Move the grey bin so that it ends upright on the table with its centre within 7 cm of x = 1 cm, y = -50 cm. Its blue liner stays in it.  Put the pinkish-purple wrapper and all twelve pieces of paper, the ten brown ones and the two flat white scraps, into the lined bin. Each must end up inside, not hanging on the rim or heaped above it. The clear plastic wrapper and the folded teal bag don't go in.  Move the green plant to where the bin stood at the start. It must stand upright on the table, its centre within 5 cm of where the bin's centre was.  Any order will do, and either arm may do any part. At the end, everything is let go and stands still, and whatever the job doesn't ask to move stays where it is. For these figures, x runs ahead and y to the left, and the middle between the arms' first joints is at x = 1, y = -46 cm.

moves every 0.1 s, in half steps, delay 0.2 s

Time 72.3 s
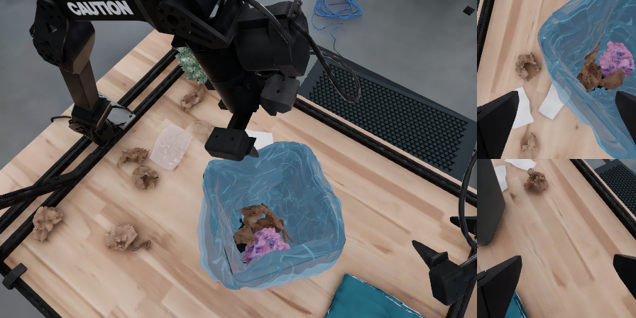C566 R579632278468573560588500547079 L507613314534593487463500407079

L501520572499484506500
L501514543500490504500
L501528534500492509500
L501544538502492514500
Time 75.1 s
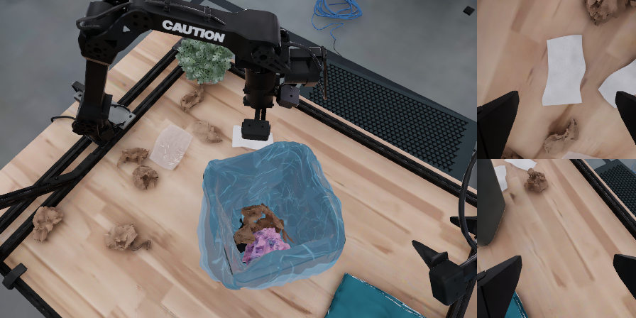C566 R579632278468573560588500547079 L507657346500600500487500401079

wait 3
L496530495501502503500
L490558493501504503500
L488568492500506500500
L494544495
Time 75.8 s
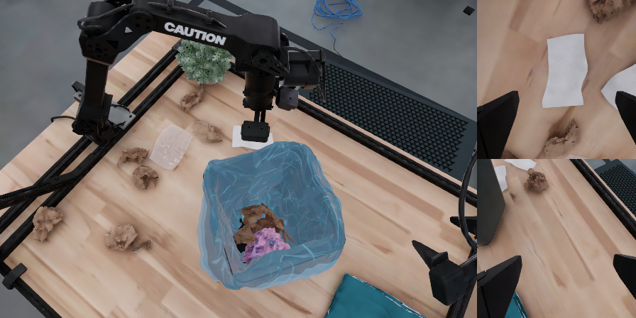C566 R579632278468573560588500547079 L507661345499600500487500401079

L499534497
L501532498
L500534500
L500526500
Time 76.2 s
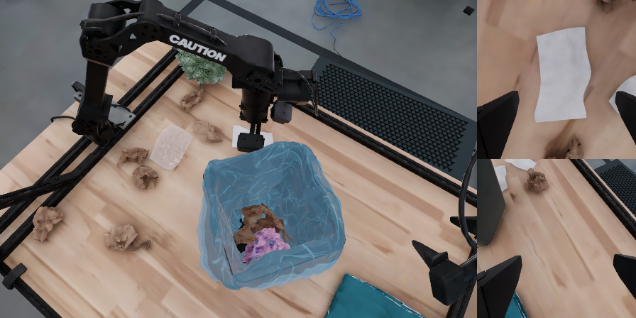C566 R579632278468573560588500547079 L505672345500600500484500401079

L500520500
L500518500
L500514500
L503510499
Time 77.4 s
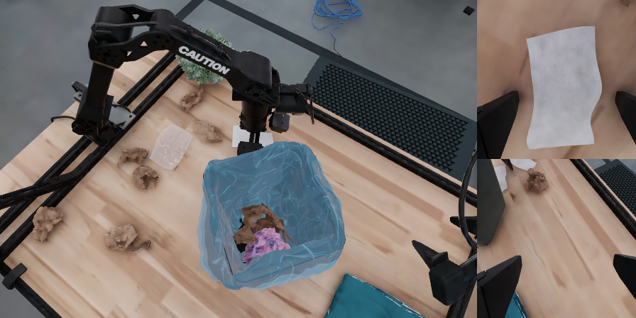C566 R579632278468573560588500547079 L505679345500600500484500401079

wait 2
L500500500500502500495
L500500500500500500495
L500500500501500503490
L500500500500500500490
L500500500500500500490
L500500500500500500490
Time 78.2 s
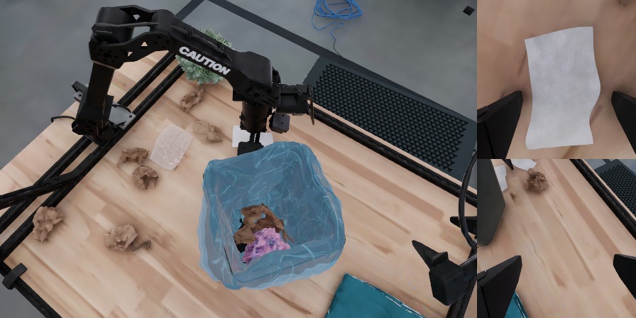C566 R579632278468573560588500547079 L505679344500600500484500401070

L502500501500500500490
L500500500500500500490
L500500500500500500490
L500500500500500500490
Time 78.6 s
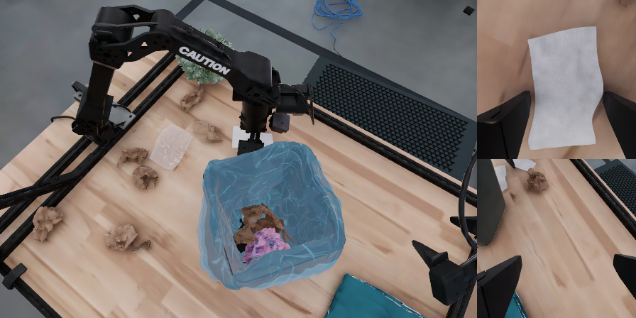C566 R579632278468573560588500547079 L506679344500600500484500401055

L500500500500500500490
L500500500500500500495
L500500500500500500495
L500500500500500500495
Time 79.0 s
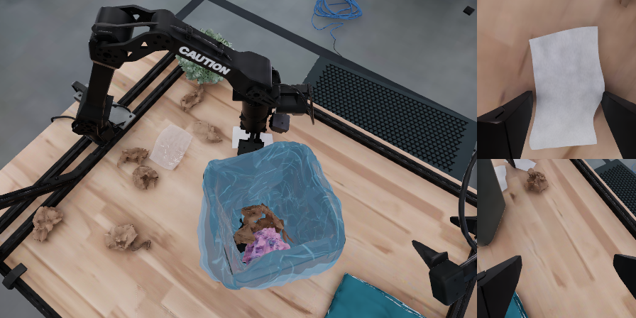C566 R579632278468573560588500547079 L506679344500600500484500401055

L500500500500500500505
L500500500
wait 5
L498474495498504499508
L494448490499508497500
L497414480497512496500
L495396475496514498500
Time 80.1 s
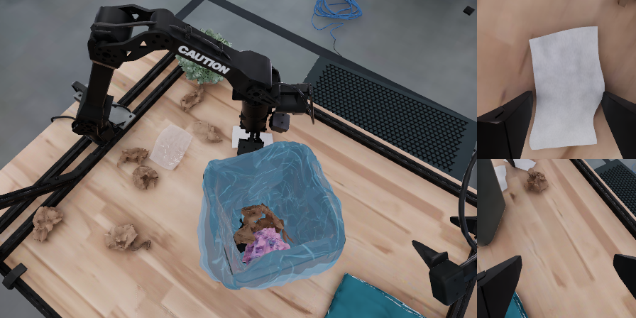C566 R579632278468573560588500547079 L505677344500600500483500402055

L496386473496514495500
L497386474495514493500
L499386475494514486500
L497384474494514481500
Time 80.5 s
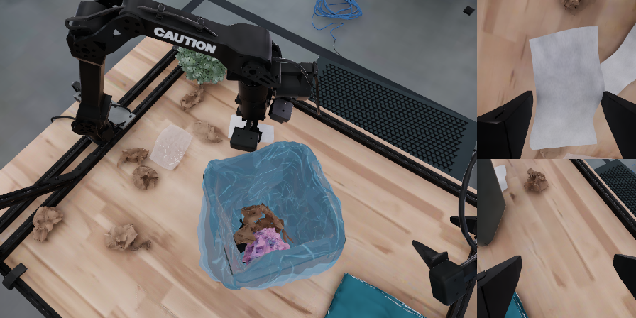C566 R579632278468573560588500547079 L504657340501600498474498403055

L495388470492514476500
L493388465491514473500
L492394453491518473500
L491396446492520471500
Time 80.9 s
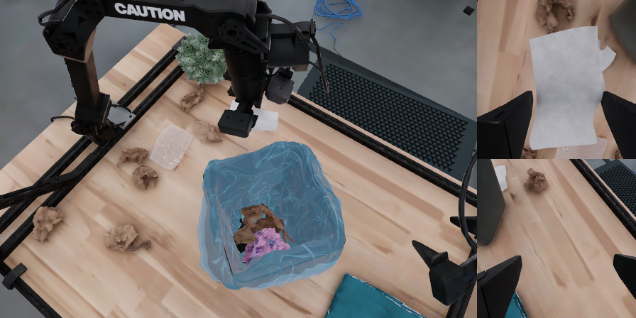C566 R579632278468573560588500547079 L504633334516598491464498407055

L493408429493522474500
L497418418494524477500
L501442420494520481500
L503460428495516484500
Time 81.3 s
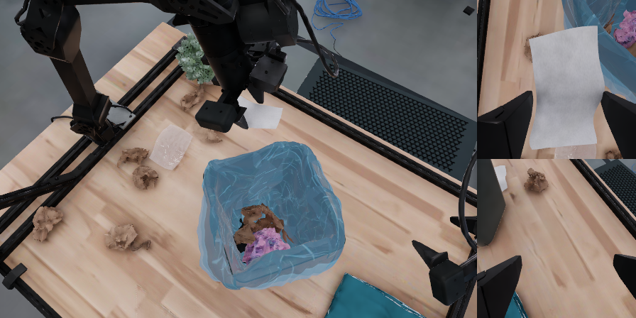C566 R579632278468573560588500547079 L503616322530594484452500413055

L506468431496512487500
L504478457497508492500
L506486458497506492500
L511488443497506492500
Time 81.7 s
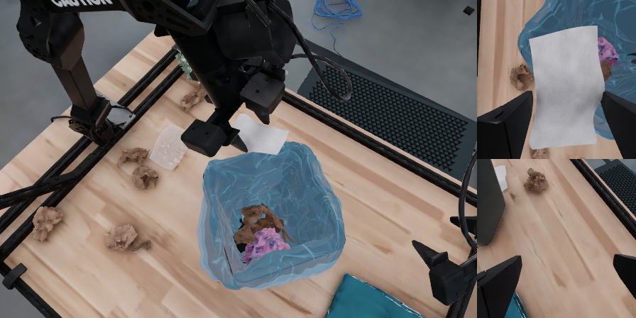C566 R579632278468573560588500547079 L504609308537590477442503418055

L513484426495508488500
L517500430496502491500
L522514435496498495500
L523522438495498497500
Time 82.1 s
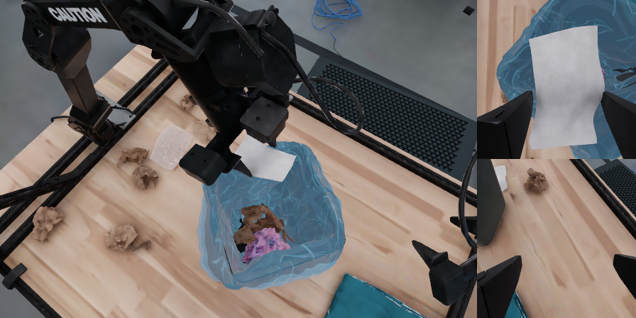C566 R579632278468573560588500547079 L506607296541588474439504421055

L518540455499496502500
L516558472503492508500
L514564482504492511500
L510538489501494507500
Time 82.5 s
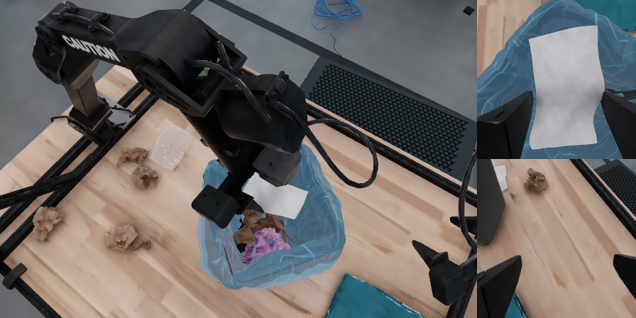C566 R579632278468573560588500547079 L510614285541587474441503419055

L505526494500496504500
L505528498
L505530498501496503500
L505524498500496504500
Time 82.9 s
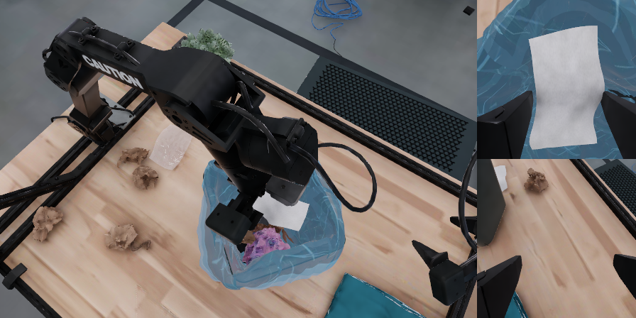C566 R579632278468573560588500547079 L512625284537590477444502417055

L505516498
L502514496
L501512498500500500500
L501508498501498503500
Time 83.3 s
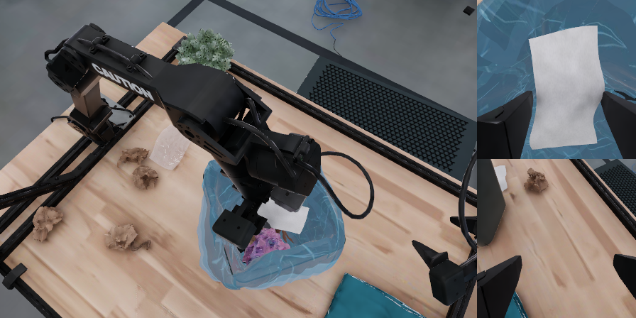C566 R579632278468573560588500547079 L513630284536591478446501416055

L501504498
L502506501
L503508499
L501504498
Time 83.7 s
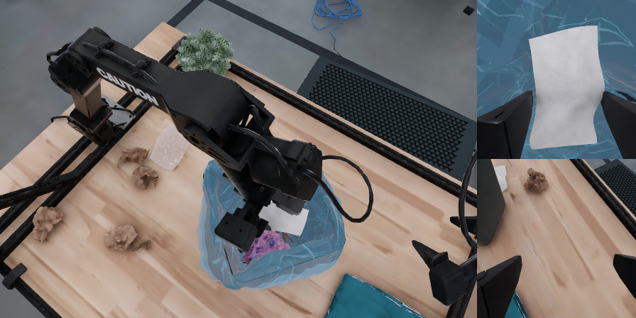C566 R579632278468573560588500547079 L513631284535591479447501415055

hold
hold
L500496500
L500496500
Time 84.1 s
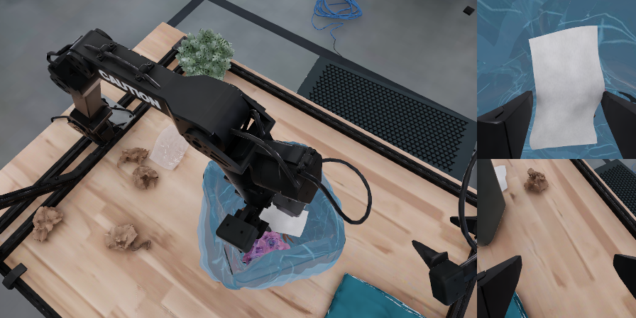C566 R579632278468573560588500547079 L513633283534592479447501415055

L500496500
hold
hold
hold
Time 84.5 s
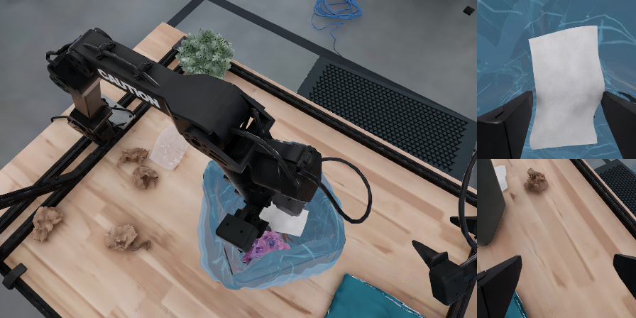C566 R579632278468573560588500547079 L513632283535591479447501415055

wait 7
L500498500499500502525
L500496500499500502525
L498468508502506496517
L497440519504512493500
L486422540502518487500
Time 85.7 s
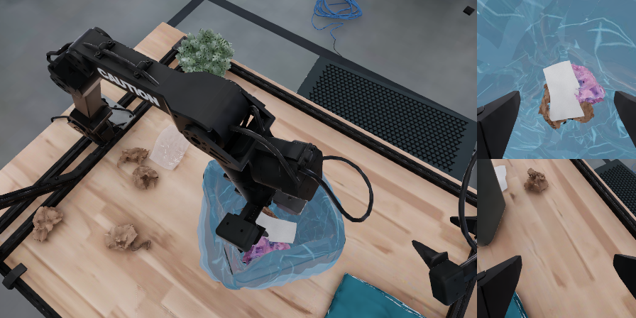C566 R579632278468573560588500547079 L513631284535591479447500416078

L475422554500522487500
L465450561502520496500
L462476561505516507500
L464490558506512510500
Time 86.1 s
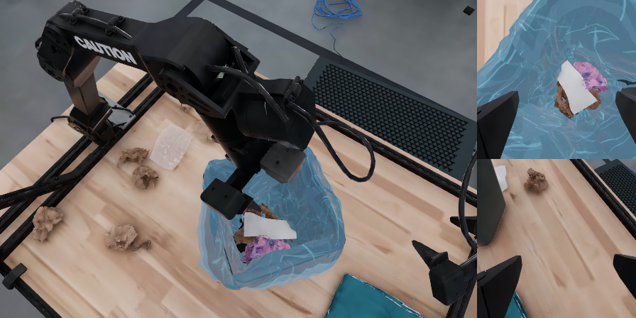C566 R579632278468573560588500547079 L509615293538589474435506424079

L469492561504510509500
L469494565503508508500
L472498564503508508500
L475514562500508504500
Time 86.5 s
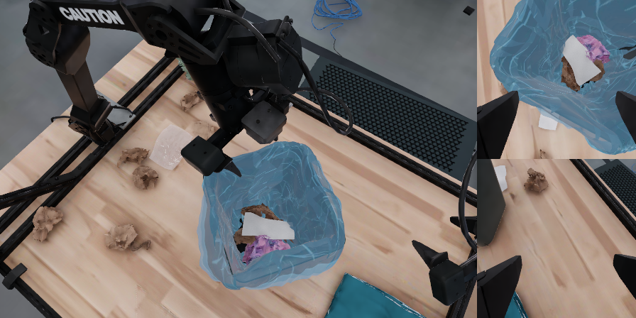C566 R579632278468573560588500547079 L503614304531592475430504428079

L480526562497508501500
L485532555497508501500
L491546540500508500500
L494562526500508500500
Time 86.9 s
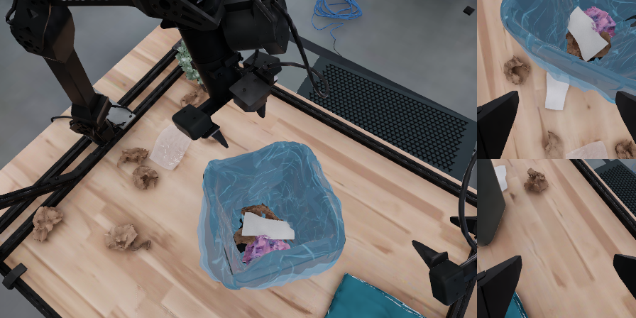C566 R579632278468573560588500547079 L498618319526592472426501432079

L495568520499510502500
L495566515499510502500
L493570510499510502500
L494570508499508502500
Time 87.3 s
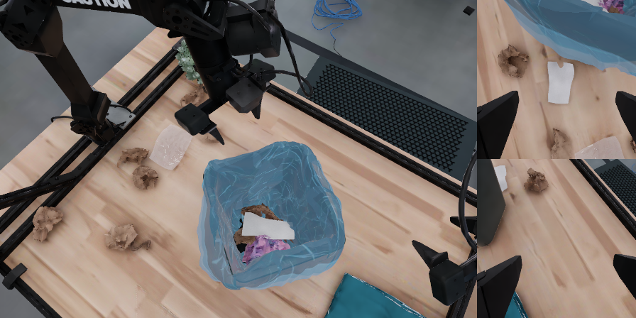C566 R579632278468573560588500547079 L497629323524592471423500437079

L494570508499508502500
L495570509500510500500
L494566508500508500500
L497540505
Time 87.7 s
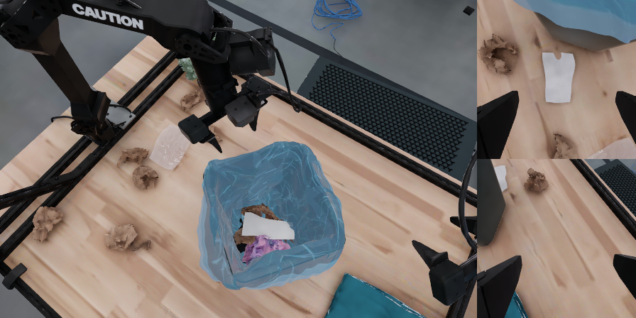C566 R579632278468573560588500547079 L495644325521593468418499442079

L497532505500504500500
L499532506498504499500
L499534506498504499500
L500526504
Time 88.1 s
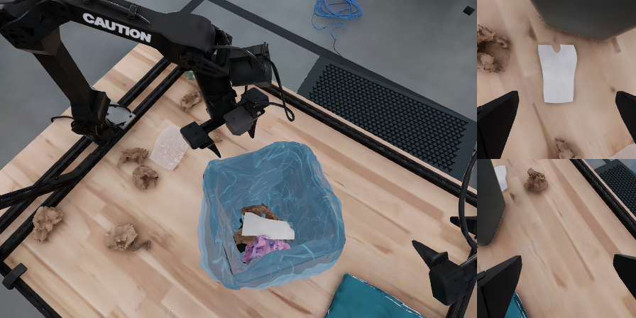C566 R579632278468573560588500547079 L495652326521592467416499445079

L501522503500502500500
L501518503
L499514502500502500500
L499510502
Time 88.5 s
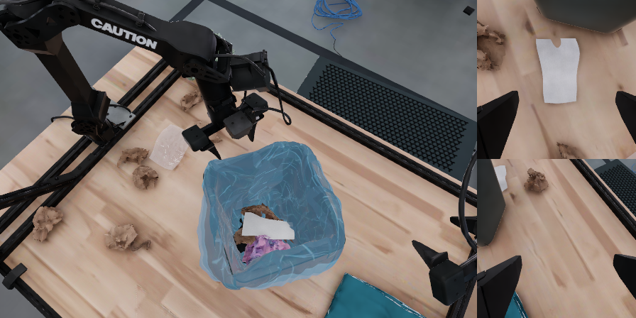C566 R579632278468573560588500547079 L495656327521592467416500446079

L499510502498502499500
L499512502
L501510503
L501508503
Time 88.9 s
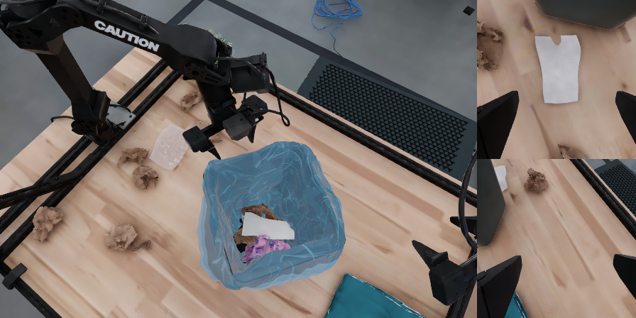C566 R579632278468573560588500547079 L494659327521592466415500447079

L500506500
hold
hold
hold
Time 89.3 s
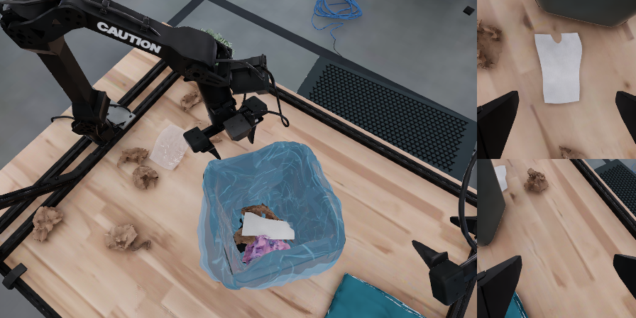C566 R579632278468573560588500547079 L494660328521592466415500447079

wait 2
L507526490500496500500
L516552481501494498500
L518562478500492500500
L514540487500494500500
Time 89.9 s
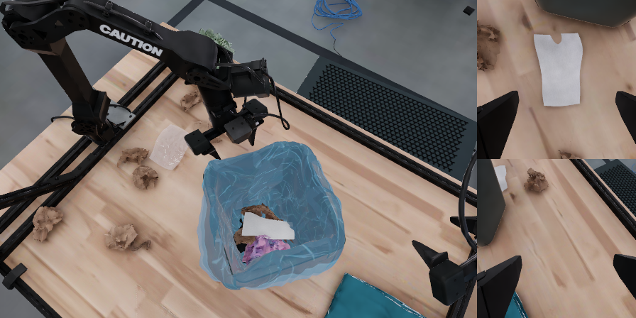C566 R579632278468573560588500547079 L495663326521592466416500446079

L511530488
L509530487
L508532488
L506524492
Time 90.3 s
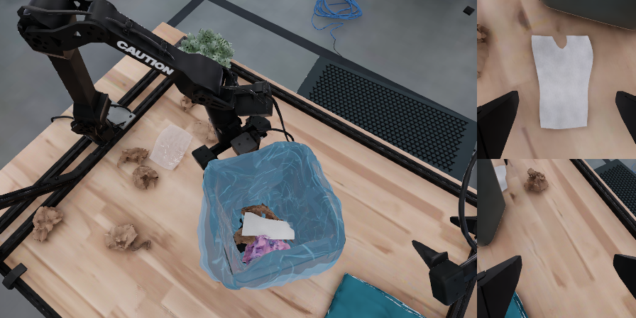C566 R579632278468573560588500547079 L498672323523592467417500444079

L505520494
L505516496500498500500
L505512496
L505510496
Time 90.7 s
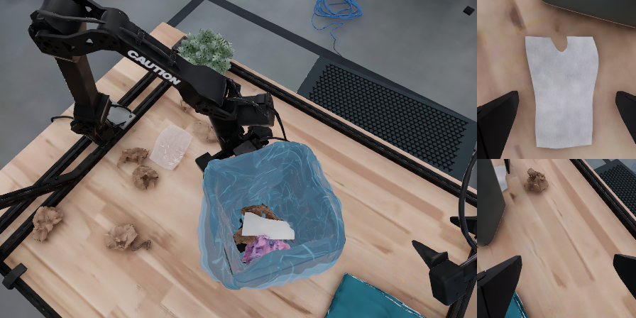C566 R579632278468573560588500547079 L499677322523592467417500444079

L505510496
L504510497
L502508496
L502508496
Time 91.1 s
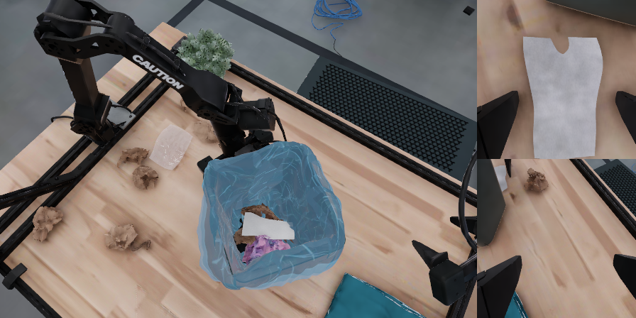C566 R579632278468573560588500547079 L500679321523592467418500443079

L503504499
hold
hold
hold
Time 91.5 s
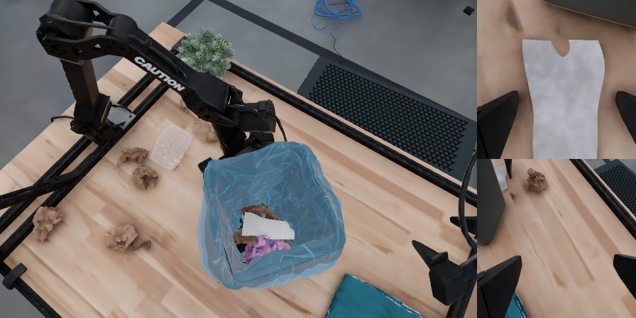C566 R579632278468573560588500547079 L500679320523591467418500443079

L500502500500498500495
L498502499500498500495
L500500500500500500490
L500502500500500500490
L497502501500500500490
L497500501500500500490
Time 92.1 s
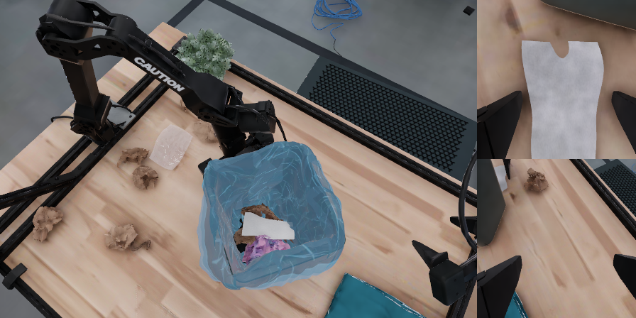C566 R579632278468573560588500547079 L500679320524591466418500443068

L500500500502500501490
L500500500502500501490
L500500500500500500490
L501500503500500500490
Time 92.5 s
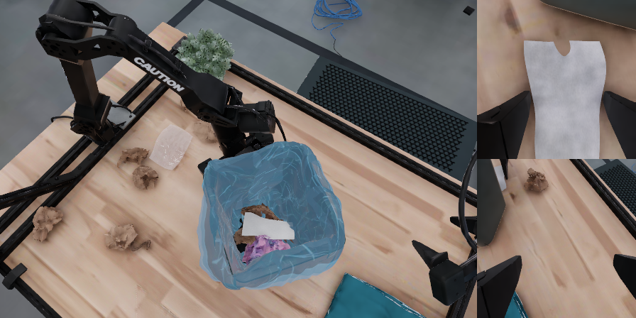C566 R579632278468573560588500547079 L500679320523591467418500443056

L501500503500500500490
L502500501500500500495
L500500500500500500495
L500500500500500500495
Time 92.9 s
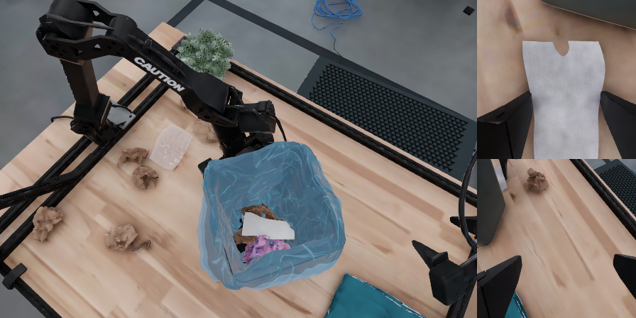C566 R579632278468573560588500547079 L500679320523591467418500443053

L500502500500500500505
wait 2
L496476507500496500508
L495450515499492502500
L494414521498488499500
L493394523499486497500
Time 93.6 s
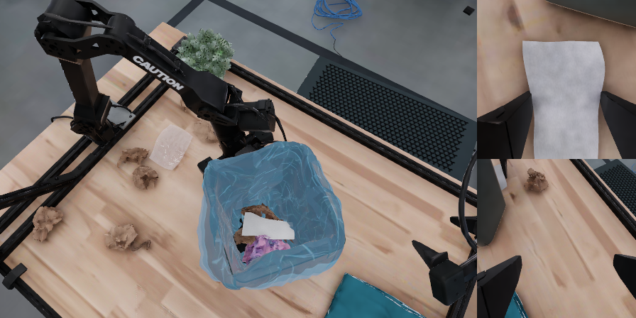C566 R579632278468573560588500547079 L499676322523592469419500441053

L491386527499486497500
L491388527499484497500
L494388526497484496500
L494386524498484495500
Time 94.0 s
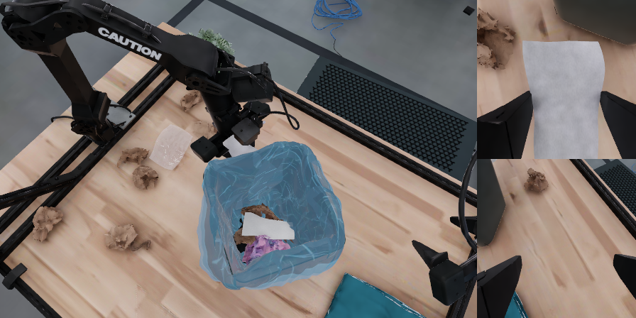C566 R579632278468573560588500547079 L498658326527592471425501434053

L496384516497484496500
L498384508498486499500
L499386493497486501500
L501388480497488501500
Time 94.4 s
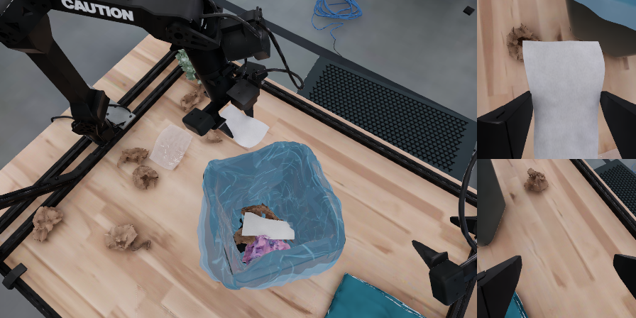C566 R579632278468573560588500547079 L498636330532591473433501426053

L504400453497490501500
L509412433498492499500
L512442423496494498500
L512466428496496495500
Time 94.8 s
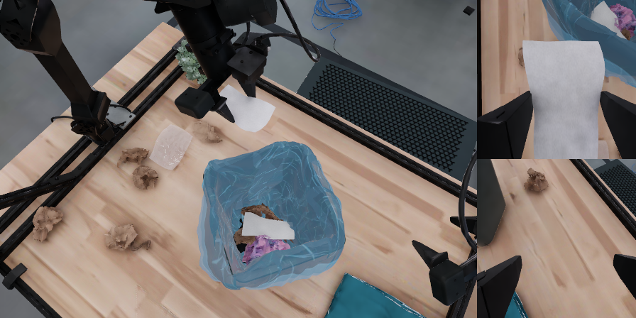C566 R579632278468573560588500547079 L499613322533591475439500421053

L513476430496498494500
L514484429496498494500
L517492428495498493500
L517500428495498493500
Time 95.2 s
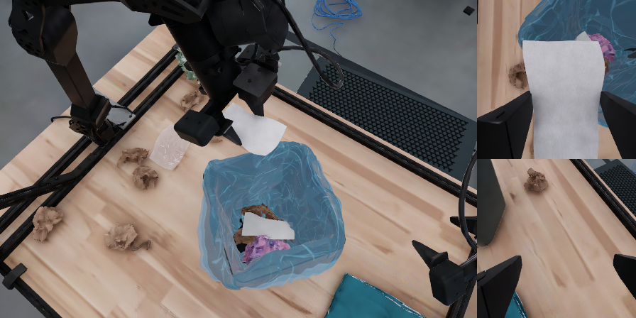C566 R579632278468573560588500547079 L502608310536590474441501419053

L517508430496498494500
L517516430
L517522432497498496500
L518534446500496500500
